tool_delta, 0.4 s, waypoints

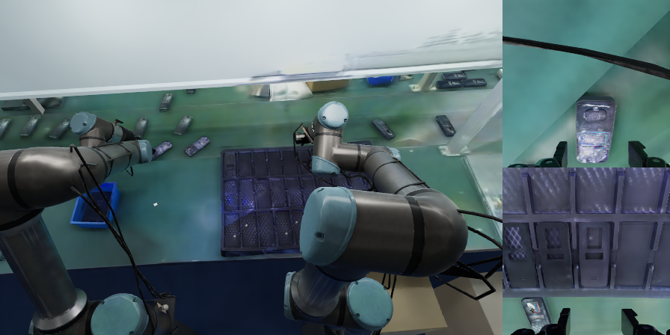R 199 872 686, -3 90 43, -100 0 -6, 52. L -431 974 747, 35 87 35, -71 0 71, 61. Camera 1028, -1 83 55, 100 2 0

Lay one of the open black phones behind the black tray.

R500500500500500500501 L499505508501500501500
